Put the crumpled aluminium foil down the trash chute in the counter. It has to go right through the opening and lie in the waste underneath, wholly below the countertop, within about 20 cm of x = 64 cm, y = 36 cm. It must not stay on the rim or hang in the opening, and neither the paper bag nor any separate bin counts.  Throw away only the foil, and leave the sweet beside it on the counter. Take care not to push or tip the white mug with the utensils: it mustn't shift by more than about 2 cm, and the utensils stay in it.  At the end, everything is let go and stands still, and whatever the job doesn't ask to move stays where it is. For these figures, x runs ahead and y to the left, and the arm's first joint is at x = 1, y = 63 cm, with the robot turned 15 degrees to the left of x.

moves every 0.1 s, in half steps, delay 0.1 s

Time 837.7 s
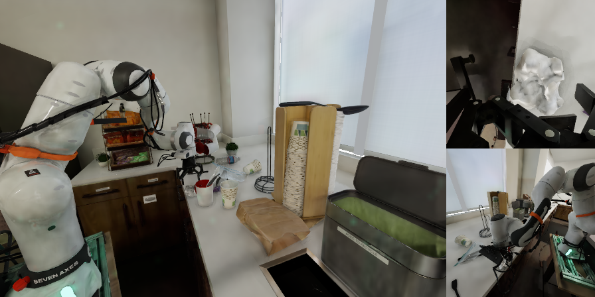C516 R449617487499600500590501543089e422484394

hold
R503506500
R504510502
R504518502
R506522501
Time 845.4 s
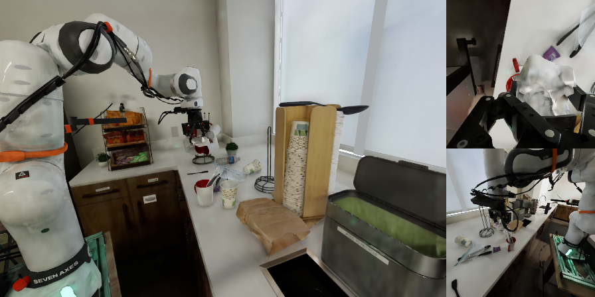C516 R469553474500600499583500556070e411467371

R596514315499464496490
R593520315500462493490
R595522321501460492490
R595520323503458490490
R594520326503458490490
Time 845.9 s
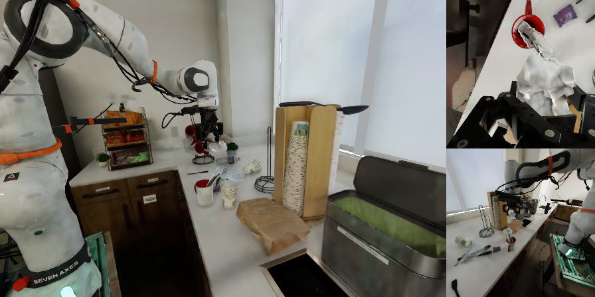C516 R489555441500600497566502576070e406463360

R596520328503456490490
R596518328503454490490
R597522329503454490490
R600524330502454489490
R599534333502454489490
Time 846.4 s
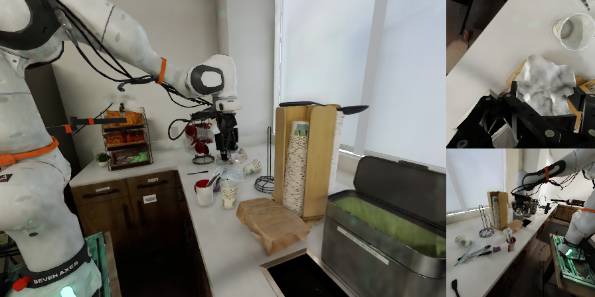C516 R508558409502600498541501591070e405461353

R599544335499454488490
R598560341499456488490
R599576345497456490490
R599596353497460490490
R599612358498462491490
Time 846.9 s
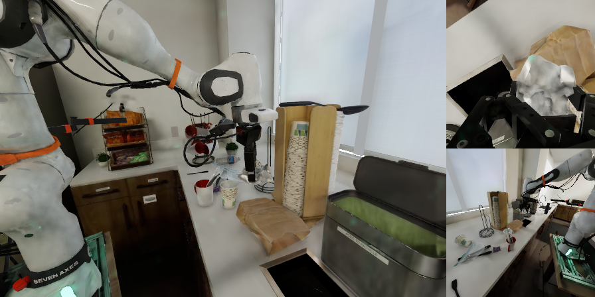C516 R525566379506600500514499599070e411463350

R596628368498464491490
R593638375497466492490
R589648383497472492490
R590652390497476492490
R591654394496484495490
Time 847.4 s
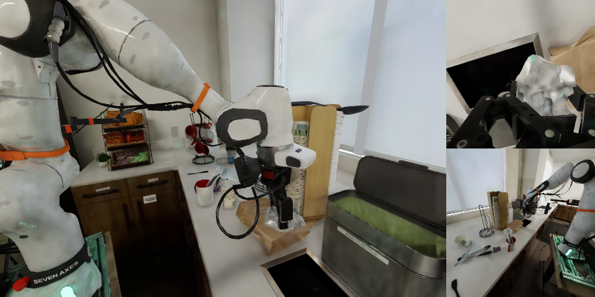C516 R538590355508600502494498600070e428469351

R592656396496492495490
R586642408496496495490
R581628419498498494490
R569598438497498492490
R558574454497500492490
